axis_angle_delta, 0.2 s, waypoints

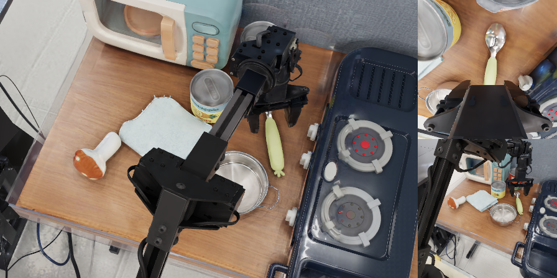R 416 -67 60, -17 -8 -98, 52 -86 -2, 44. Camera 13 -109 864, 39 13 -91, 32 -95 0

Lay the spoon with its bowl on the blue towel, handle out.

position: -0.1 -0.3 -0.6; rotation: -0.78 0.23 -0.59 2.6; gripper: 4.6
